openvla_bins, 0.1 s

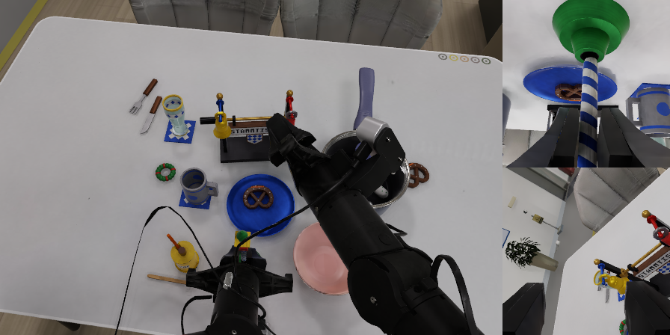R 52 -38 488, -36 -66 66, 55 42 72, 50. L -13 145 616, 4 -26 96, -100 -5 3, 11. Camera 698, 0 -50 -87

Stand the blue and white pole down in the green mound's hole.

128 128 128 128 128 128 160 128 129 129 128 128 128 0
